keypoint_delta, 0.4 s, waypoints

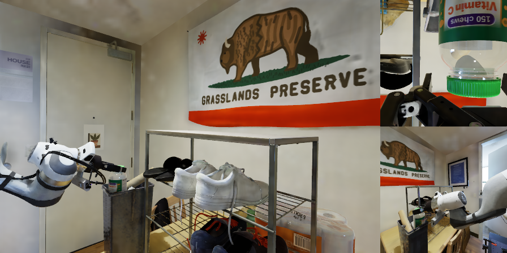R -321 215 879, 61 33 72, -76 2 65, 88. Camera 662, 0 1 100, 100 -2 0

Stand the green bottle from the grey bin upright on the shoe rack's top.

R497498502455506536538503465
